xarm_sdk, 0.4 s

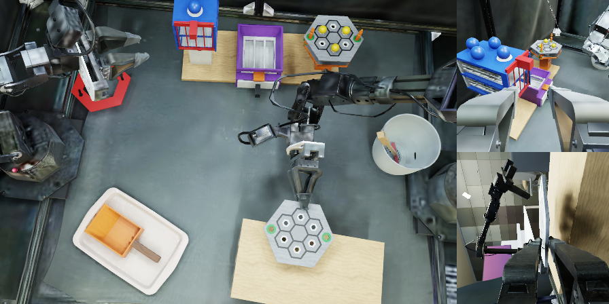R -77 -113 148, -99 4 -13, 13 3 -99, 4. L 151 214 270, 49 -83 -27, -86 -51 0, 29. Camera -225 24 916, 29 2 -96, 10 -99 1
right.set_servo_cartesian([-77.2, -113.5, 147.7, -97.6, -1.8, 88.0])
right.set_gripper_position(52)
left.set_servo_cartesian([151.0, 213.6, 270.0, 179.7, -74.3, -59.3])
left.set_gripper_position(384)

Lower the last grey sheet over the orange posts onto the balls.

right.set_servo_cartesian([-66.9, -113.0, 182.5, -115.2, -6.5, 97.4])
right.set_gripper_position(0)
left.set_servo_cartesian([151.1, 213.6, 270.2, 179.7, -74.3, -59.4])
left.set_gripper_position(389)
